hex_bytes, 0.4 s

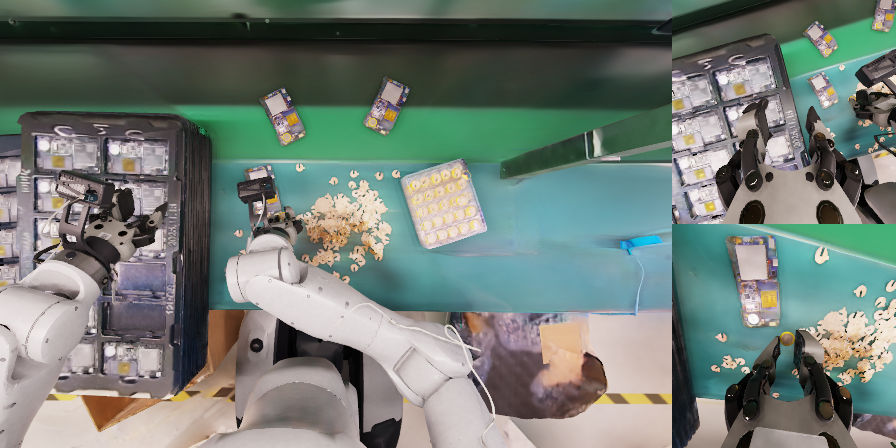R -126 791 -2, -3 93 38, 98 -5 20, 18. L -341 623 22, 19 75 64, 96 -2 -27, 49. Camera 854, -1 100 -2, 100 1 0

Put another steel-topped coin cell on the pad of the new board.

8066998577E27EC884F3A7C875277D7FD81282D960
